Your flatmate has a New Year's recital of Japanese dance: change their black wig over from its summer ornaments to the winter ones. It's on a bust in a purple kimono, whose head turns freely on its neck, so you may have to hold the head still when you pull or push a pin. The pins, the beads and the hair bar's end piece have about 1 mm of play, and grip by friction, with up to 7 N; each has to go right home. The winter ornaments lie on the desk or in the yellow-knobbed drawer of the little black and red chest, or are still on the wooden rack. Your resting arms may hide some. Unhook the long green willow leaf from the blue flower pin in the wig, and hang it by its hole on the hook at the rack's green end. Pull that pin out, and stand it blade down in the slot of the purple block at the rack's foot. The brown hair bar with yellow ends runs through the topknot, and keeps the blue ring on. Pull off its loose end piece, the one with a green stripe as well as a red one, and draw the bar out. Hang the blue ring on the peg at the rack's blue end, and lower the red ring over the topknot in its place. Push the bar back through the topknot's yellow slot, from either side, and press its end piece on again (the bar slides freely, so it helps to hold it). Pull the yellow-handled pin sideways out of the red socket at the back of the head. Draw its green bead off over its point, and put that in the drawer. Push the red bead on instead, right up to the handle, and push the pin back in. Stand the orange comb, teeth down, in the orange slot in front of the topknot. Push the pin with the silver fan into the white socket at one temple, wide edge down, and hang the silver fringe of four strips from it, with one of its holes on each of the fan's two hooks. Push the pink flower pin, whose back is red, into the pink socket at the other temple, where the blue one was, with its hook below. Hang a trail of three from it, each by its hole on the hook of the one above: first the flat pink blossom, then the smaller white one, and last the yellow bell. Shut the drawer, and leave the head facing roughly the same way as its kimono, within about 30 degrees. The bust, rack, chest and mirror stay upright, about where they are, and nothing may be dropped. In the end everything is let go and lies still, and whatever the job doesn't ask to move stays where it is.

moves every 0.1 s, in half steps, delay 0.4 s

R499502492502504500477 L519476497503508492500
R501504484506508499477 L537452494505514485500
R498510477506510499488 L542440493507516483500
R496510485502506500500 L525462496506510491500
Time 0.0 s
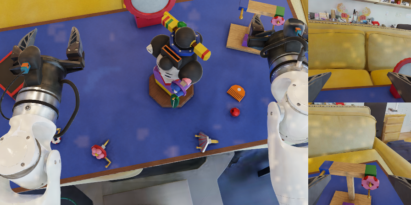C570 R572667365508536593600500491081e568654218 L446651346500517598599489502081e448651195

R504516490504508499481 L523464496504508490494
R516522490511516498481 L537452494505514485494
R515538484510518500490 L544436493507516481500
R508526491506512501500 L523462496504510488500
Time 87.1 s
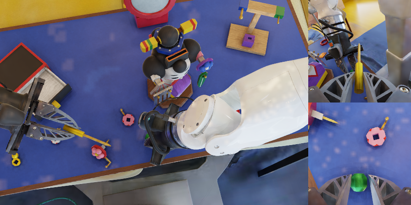C570 R497703300458590515533500594022e590591304 L461657291584551481463529412011e391586234

hold
hold
R500500498500500500514
R500500498500500500511
R500500498500500500509
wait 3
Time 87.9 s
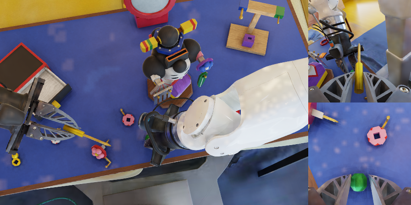C570 R496704299458590514533500594027e590592304 L461657291584551481463529412011e391586234

R504490499
R511480498
R519466495
R526456490
R538470476502496502500
R551488464501496504500
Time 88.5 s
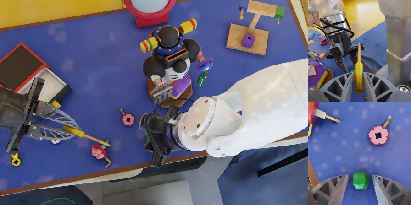C570 R497702298458590514533501594032e591591304 L461657291584551481463529412011e391586234

R554498454500496502500
R555496460499496504500e570500443
R560498465499494506500e579498424
R562500470499496506500
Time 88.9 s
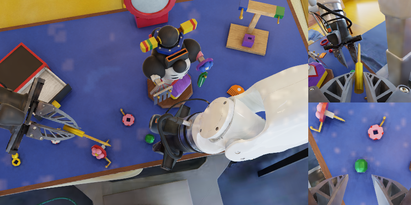C570 R504696295457589515532500595032e599587299 L461657291584551481463529412011e391586234

R563500486501496504500
R569500499501494504500
R570500507503496505500
R560500518503498505500e556540345
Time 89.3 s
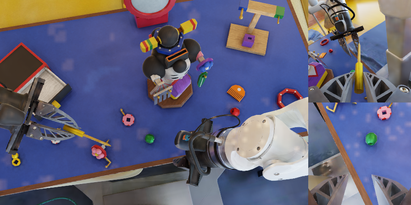C570 R516696287453587513527501596032e614586286 L461657291584551481463529412011e391586234

R549500522501498506500e535568340
R554500529501500504500
R546498528503498505500
R554500539503496505500
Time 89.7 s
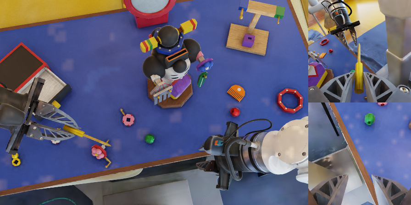C570 R529696286449585511522501598032e627586262 L461657291584551481463529412011e391586234

R559502546501496504500
R560502553501498504500
R551502557501498504500e503484529
R544500566504498503500e504478551
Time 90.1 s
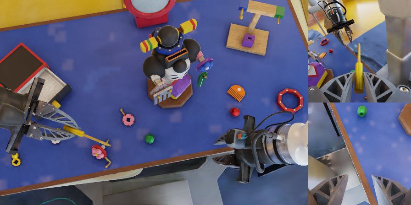C570 R539695290445583510519501598032e631596238 L461657291584551481463529412011e391586234

R537502559502496500500
R524502536
R519502534
R515500533502498502500
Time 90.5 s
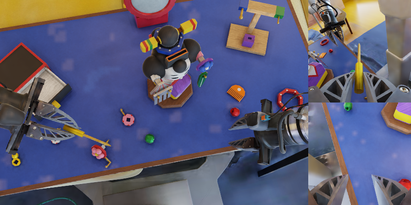C570 R549695300441580509516501599032e631594240 L461657291584551481463529412011e391586234

R517500533
R516502525
R511500522
R507498517500500502500
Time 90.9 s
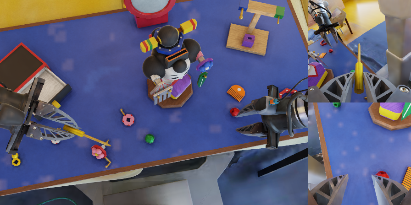C570 R553695308440580508514501599032e631591248 L461657291584551481463529412011e391586234

R508498515
R510502516
R508500515
R508500513
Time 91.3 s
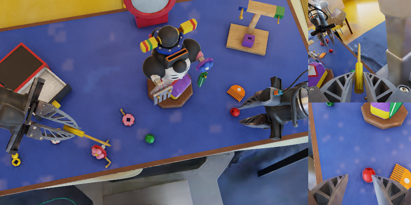C570 R555696313439579508513500599032e630589253 L461657291584551481463529412011e391586234

R505500507
hold
hold
hold
